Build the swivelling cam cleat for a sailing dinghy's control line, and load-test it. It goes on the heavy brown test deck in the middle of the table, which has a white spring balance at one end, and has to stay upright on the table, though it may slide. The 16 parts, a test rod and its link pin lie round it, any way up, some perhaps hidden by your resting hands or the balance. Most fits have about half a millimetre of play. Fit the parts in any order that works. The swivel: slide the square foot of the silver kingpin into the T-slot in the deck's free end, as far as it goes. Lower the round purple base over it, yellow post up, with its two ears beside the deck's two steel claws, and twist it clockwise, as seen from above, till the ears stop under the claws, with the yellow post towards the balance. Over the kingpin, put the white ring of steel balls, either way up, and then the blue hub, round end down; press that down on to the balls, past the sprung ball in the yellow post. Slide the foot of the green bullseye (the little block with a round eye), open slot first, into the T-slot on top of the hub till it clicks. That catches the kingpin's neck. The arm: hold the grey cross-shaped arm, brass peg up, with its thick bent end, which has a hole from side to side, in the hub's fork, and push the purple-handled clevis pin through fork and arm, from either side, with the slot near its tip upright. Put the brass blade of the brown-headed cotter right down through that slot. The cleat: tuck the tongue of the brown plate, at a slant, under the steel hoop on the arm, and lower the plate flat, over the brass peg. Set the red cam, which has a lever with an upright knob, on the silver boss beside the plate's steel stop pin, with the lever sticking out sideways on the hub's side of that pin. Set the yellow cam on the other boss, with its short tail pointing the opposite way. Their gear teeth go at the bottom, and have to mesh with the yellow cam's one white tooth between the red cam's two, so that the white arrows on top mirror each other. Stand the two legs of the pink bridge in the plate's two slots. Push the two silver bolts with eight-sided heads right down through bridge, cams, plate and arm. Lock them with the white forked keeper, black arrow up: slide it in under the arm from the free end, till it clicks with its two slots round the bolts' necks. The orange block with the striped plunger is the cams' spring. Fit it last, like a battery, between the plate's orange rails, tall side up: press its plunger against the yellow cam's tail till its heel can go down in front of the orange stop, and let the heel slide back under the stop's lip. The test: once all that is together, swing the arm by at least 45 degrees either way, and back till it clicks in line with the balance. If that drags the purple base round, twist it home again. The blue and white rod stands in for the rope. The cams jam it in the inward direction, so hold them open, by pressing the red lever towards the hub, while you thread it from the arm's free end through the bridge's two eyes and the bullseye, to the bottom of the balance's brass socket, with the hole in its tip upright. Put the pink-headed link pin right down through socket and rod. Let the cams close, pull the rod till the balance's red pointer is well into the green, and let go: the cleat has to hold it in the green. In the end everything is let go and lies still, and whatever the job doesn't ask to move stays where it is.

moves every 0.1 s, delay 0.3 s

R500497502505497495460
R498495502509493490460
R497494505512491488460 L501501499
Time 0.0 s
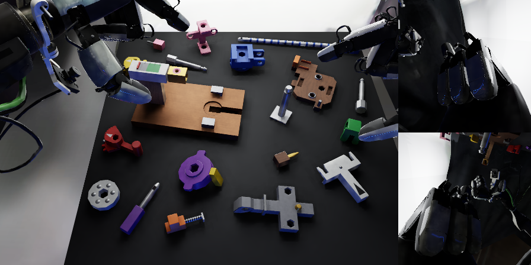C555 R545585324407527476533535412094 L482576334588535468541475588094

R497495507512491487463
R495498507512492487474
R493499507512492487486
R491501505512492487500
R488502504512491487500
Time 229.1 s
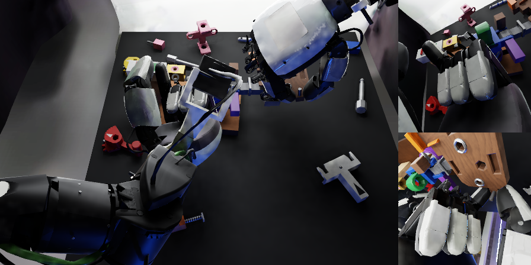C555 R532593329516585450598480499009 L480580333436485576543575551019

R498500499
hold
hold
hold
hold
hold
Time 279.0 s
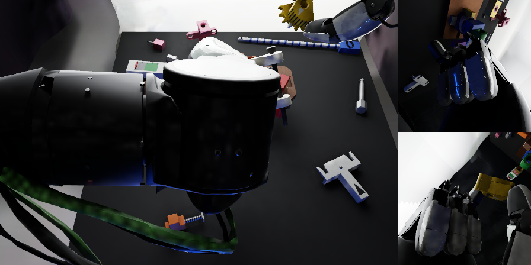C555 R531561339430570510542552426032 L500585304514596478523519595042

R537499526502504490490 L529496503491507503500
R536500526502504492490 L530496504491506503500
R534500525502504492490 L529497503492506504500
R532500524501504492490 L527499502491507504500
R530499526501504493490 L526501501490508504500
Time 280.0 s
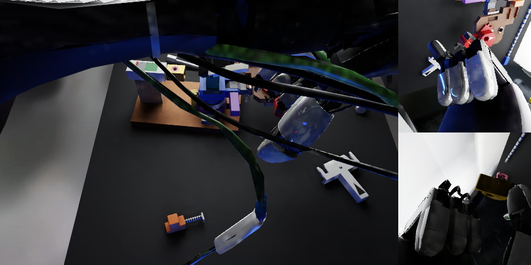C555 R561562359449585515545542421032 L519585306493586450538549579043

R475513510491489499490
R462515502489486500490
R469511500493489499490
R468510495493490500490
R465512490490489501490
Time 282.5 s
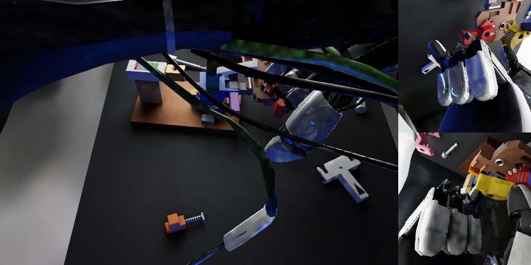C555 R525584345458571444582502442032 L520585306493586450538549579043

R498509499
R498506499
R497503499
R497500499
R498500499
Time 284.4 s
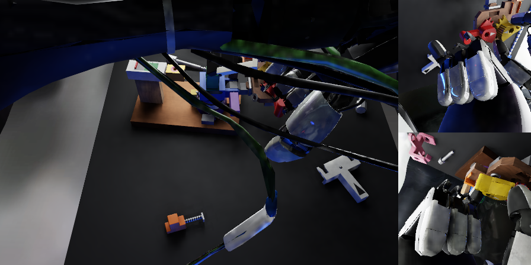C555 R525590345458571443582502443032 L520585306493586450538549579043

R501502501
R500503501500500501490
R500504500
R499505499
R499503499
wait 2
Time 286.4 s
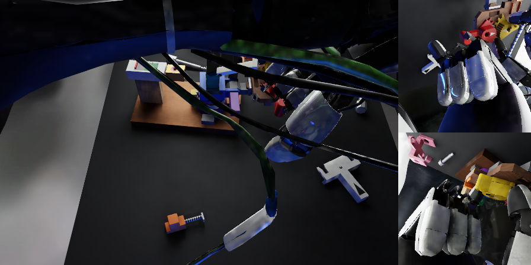C555 R525592345457571444582503442033 L520585306493586450538549579043

R500499501500500500505
R499500500500500500505
R499500500500500500505
R501496502500500500505
R502493505500500500505
R507484513
R512477519
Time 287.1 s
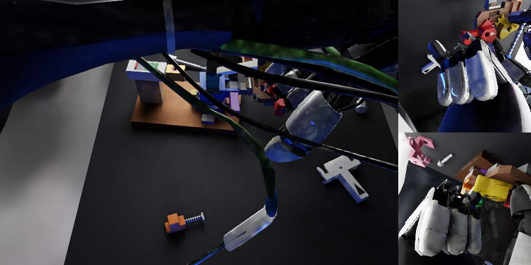C555 R525592345458571443582503443038 L520585306493586450538549579043

R509483515
R503493507
hold
R497500499
hold
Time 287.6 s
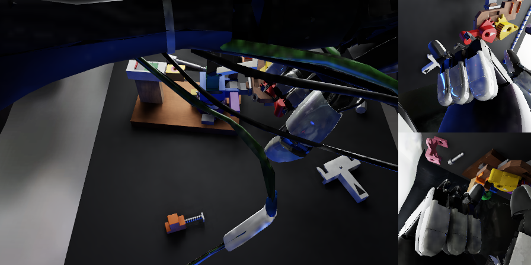C555 R529585351457571444581503442038 L520585306493586450538549579043

hold
hold
hold
R512490500 L496493496496496498492
R523480500 L492487492493492496492
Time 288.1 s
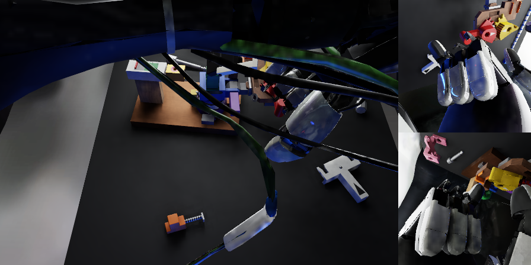C555 R528586350458571443582503443038 L520585306493586450538549579043

R530472501 L490489492492489495495
R534470502 L488496494492489496500
R533472502 L490501492492490496500
R521483501 L491503489491489495500
R510493501 L491504487490487494500
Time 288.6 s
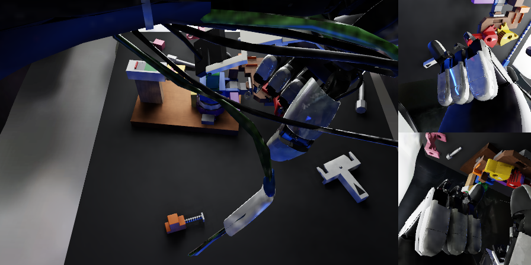C555 R536578349458570442582502443038 L518581303505581441532555578040

R504499501 L492504487489486493500
R502500500 L493502489489485493500
L494502489489485494500
L496501490489485494500
L498499490489486494500
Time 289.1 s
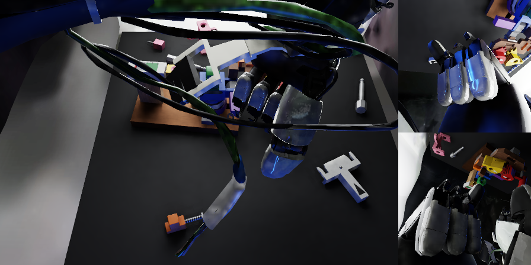C555 R541573350458571443582503443038 L516582296528568432521565573040

L499498491490486494500
L500497493490485494500
L500497493490485493500
L501496495490485493500
L501496496490485494500
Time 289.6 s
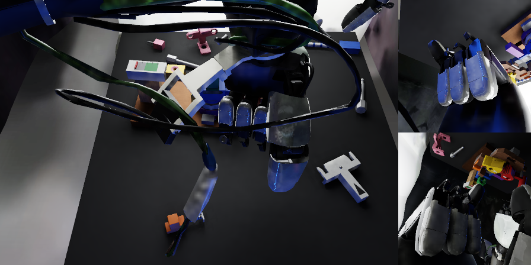C555 R541573350458571443582503443038 L517580291552551431511576564040

L502495498490485494500
L502494500489485494500
L502493502489485494500
L503493502490485494500
L503492504490484494500
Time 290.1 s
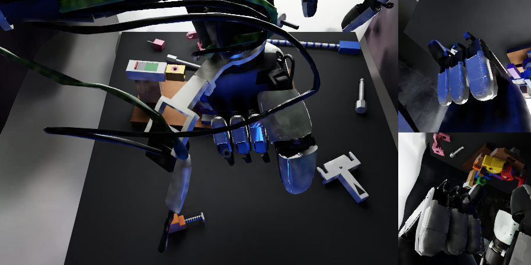C555 R541573350458571443582503443038 L519578289571533438506585553040

L503492505490484494500
L503491506490485495500
L502491507490485495500
L503491509490484494500
L502491510490484494500
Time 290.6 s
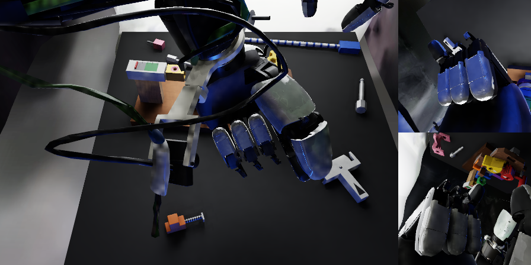C555 R541573350458571443582503443038 L522573289588515454504592538040

L501491512490484495500
L501491512490485495500
L501491513490485495500
L501491515489484495500
L500491516489484495500
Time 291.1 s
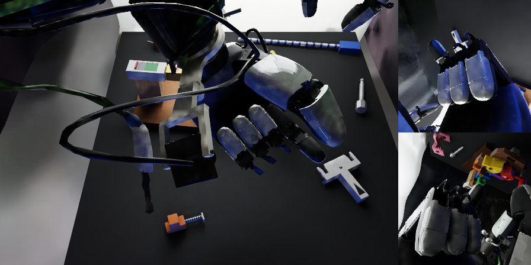C555 R541573350458571443582503443039 L525567293598500478505597522040

L499491517490485495500
L498492518490485495500
L498492519489484495500
L497492519489484495500
L496492520490485495500
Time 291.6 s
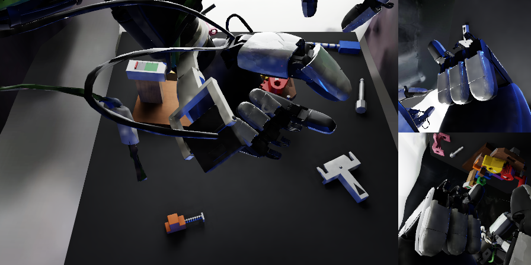C555 R541573350458571443582503443039 L527561301599488507511599503040

L494493521490485495500
L494494522489485495500
L493495522489485495500
L493495522489485495500
L492495523489485495500
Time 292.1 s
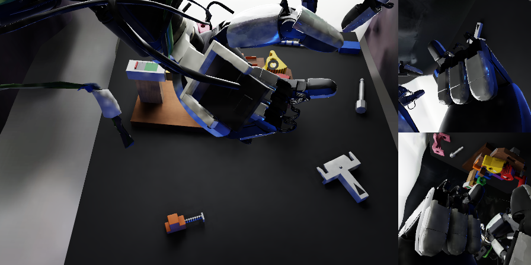C555 R541573350458571443582503443039 L526557310592484535521597488039

L491496523489485495500
L490497523489485495500
L489498523489485495500
L488498524489485495500
L488499524489485495500
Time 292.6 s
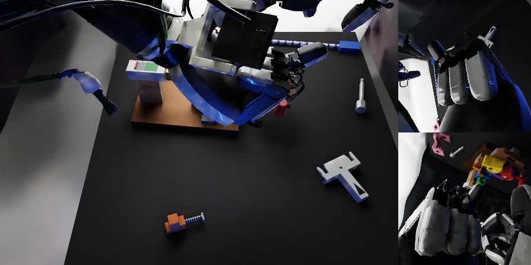C555 R541573350458571443582503443039 L524554321579486560534591476039

L487500523488485495500
L487501522488486495500
L486501522488486495500
L485502523488486495500
L484503522489486495500
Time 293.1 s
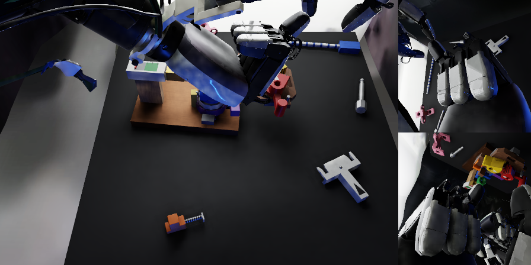C555 R541573350458571443582503443039 L520552331562494578548582468039

L484504522488486495500
L484505521488486495500
L485505521488486495500
L484506520488486495500
L484507519488486494500
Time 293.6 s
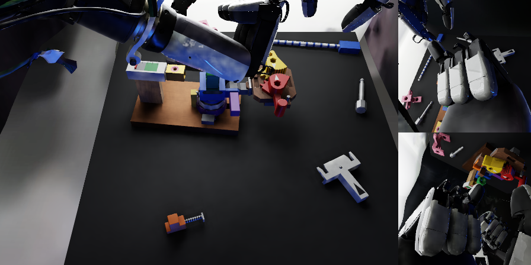C555 R541573350458571443582503443039 L513553342540509591564568465039

L484508518488486494500
L485509518488487494500
L485509517488487494500
L485510516488487494500
L486511514488487494500
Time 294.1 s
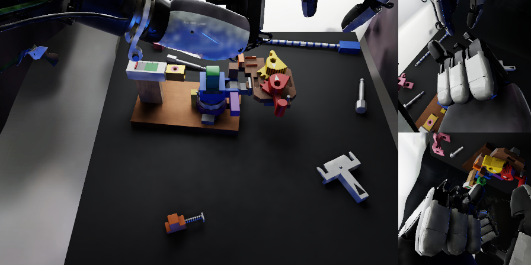C555 R541573350458571443582503443039 L507556351522525594577554467039

L486512514488487494500
L487513513488488494500
L488513513488488494500
L488514512487487494500
L489514511487487494500
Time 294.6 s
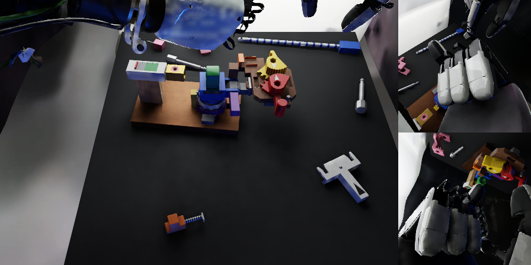C555 R541573350458571443582503443039 L500560358505544590589539476039

L491514509488488493500
L492515509488488493500
L495511505493493496500
L496509505494494497500
L496511504492493496500
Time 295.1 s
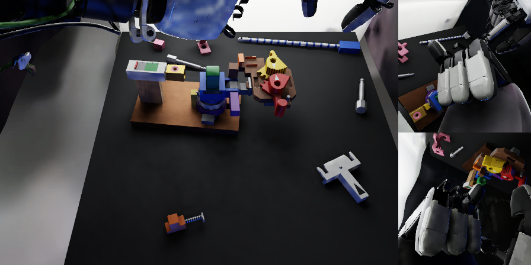C555 R541573350458571443582503443039 L494566363494564577597523489039

L496511505492493496500
L498507503496495498500
L499506502497496498500
L499508501495496497500
L499510501494495497500
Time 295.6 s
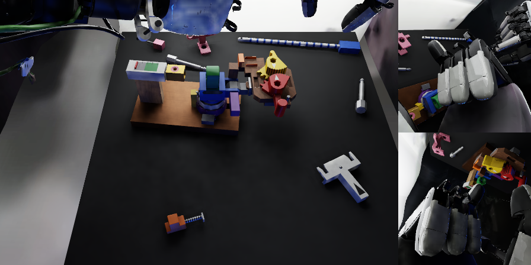C555 R541573350458571443582503443039 L492571366490574567599515498039

L498509502494495497500
L499508502495495498500
L499505502497497499500
L500503501
hold
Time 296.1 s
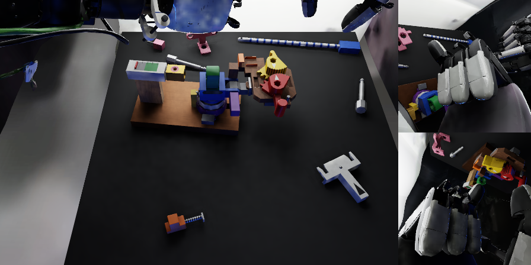C555 R541573350458571443582503443039 L492574367490579560599510504039

hold
hold
hold
hold
L500508501495496497500
L501514503490491494500
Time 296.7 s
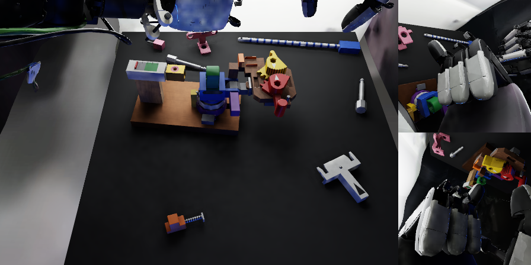C555 R541573350458571443582503443039 L492574367489580558599510506039

L504520505488488492500
L508521506488488492500
L513521508492493495500
L514516509496497498500
L513514508
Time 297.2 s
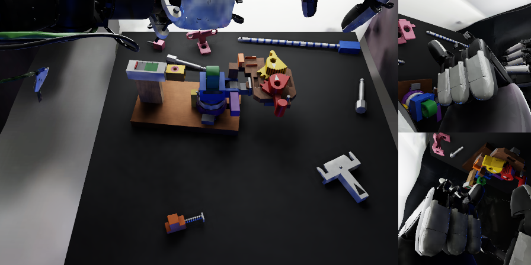C555 R541573350458571443582503443039 L492580368490588545598503517039

L511511506
L509509504499499499500
L508508503
L507506503
L506506503499500500500
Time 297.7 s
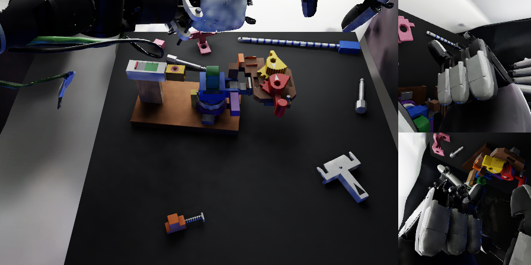C555 R541573350458571443582503443039 L496587372491592539597500523039

L505506504498499499500
L505505503
L504503502
L503502500
hold
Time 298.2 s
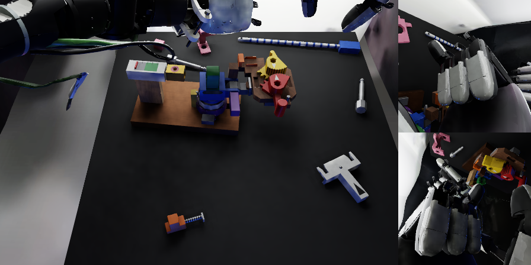C555 R541573350458571443582503443039 L498590374491592538597500524039

hold
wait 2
L499508503
L499515506
L498518506
L500515504
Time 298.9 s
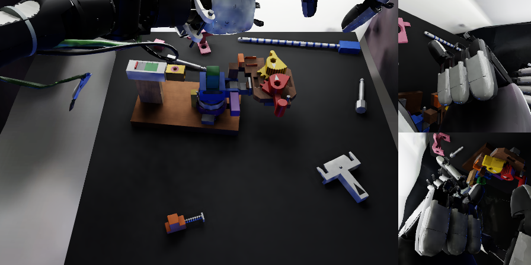C555 R541573350458571443582503443039 L499590374491592538597499524039

L501511503
L501510503
L500509503
L500508502
L500507502
